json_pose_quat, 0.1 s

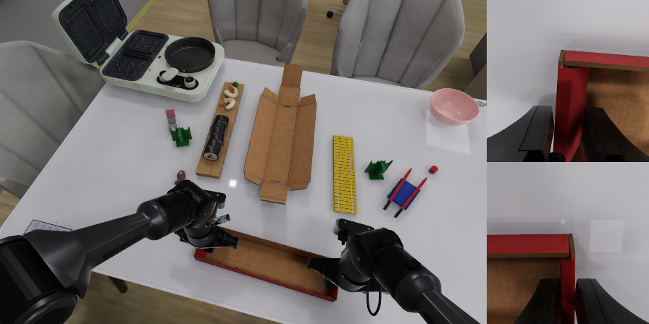R 285 -160 25, 1 0 -100, -6 -100 0, 9. L 299 135 26, 1 0 -100, -5 -100 0, 17. Camera 105 -3 695, 54 12 -83, 22 -97 0
{"right": {"position": [0.285, -0.160, 0.025], "rotation": [0.002, -1.000, 0.031, -0.004], "gripper": 0.009}, "left": {"position": [0.299, 0.135, 0.026], "rotation": [0.002, -1.000, 0.023, -0.003], "gripper": 0.017}}

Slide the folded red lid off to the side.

{"right": {"position": [0.282, -0.160, 0.025], "rotation": [-0.002, -1.000, 0.021, 0.002], "gripper": 0.000}, "left": {"position": [0.299, 0.140, 0.027], "rotation": [0.001, -1.000, 0.023, -0.002], "gripper": 0.010}}
